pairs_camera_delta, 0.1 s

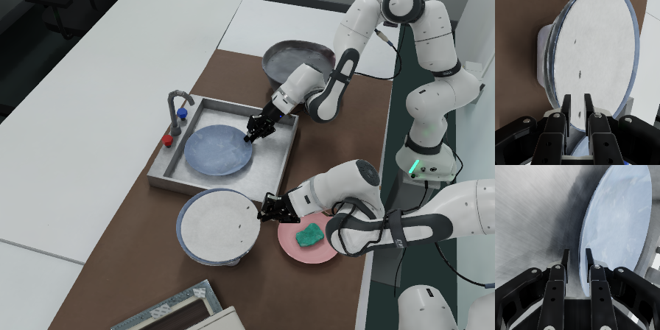R 6 -94 1569, -65 70 30, -62 -24 -75, 21. L 44 141 1189, -67 36 65, -72 -51 -46, 16. Camera 1192, 0 -63 -77

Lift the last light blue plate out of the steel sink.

R: position x=-10 y=+1 z=+3 rotation rx=+1.0 ry=-0.9 rz=+0.3 grip=+1 | L: position x=+25 y=-1 z=+8 rotation rx=-4.2 ry=+7.7 rz=+1.5 grip=-1
